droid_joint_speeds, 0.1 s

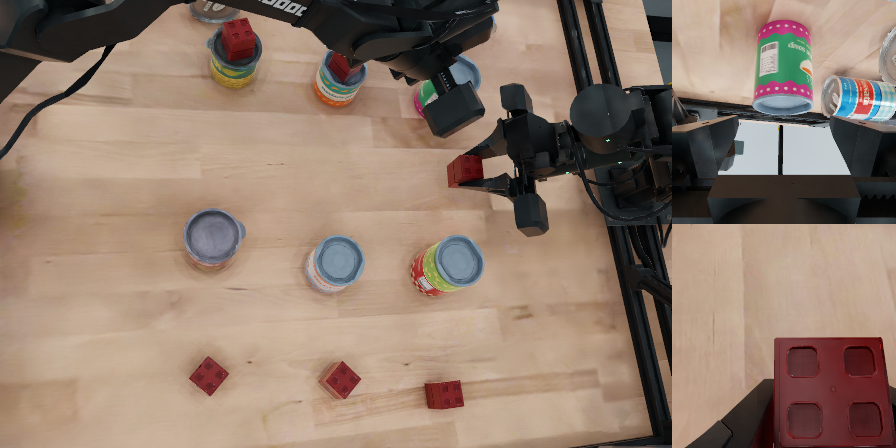R joints 0 67 22 -2 3 2, 9 -162 69, 5 69 -72, 100 -6 0, 31. L joints 13 127 99 -14 -5 -5, 132 -128 112, 23 -70 -67, 95 32 -1, 79. Camera -232 206 697, 26 -27 -93, -9 -96 26

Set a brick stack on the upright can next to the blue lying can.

[-1.52, -0.52, 0.21, -0.89, -1.26, -1.40, 0.80, 0.00, 0.00, 0.00, 0.00, 0.00, 0.00, 0.01]
